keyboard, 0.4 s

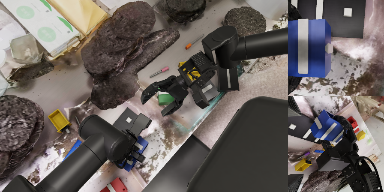R 14 750 191, -70 52 -49, -67 -71 21, 108. L -52 889 62, 7 100 2, 82 -5 -57, 88. Camera 946, 0 95 31, 100 0 0

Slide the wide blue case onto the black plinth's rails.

R> d2 f54 k1 e1 x1 L> f32 s5 e3 j3 x41
